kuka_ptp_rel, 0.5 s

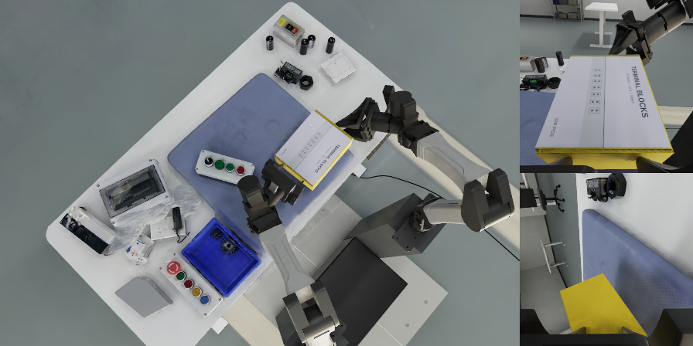R joints -22 81 45 -3 -35 71, 374 -258 160, 81 29 -51, -51 -8 -85, 40. L joints -22 112 79 -6 60 33, 389 -53 144, 3 -95 -31, -100 -5 3, 73. Camera 268 211 1292, 16 -17 -97, -73 -68 0

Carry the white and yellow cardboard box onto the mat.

R: PTP_REL {A1 17.32, A2 -1.90, A3 -9.93, A4 15.41, A5 16.07, A6 12.33}
R: GRIP(39.4)
L: PTP_REL {A1 10.39, A2 3.36, A3 0.44, A4 -23.57, A5 9.05, A6 25.22}
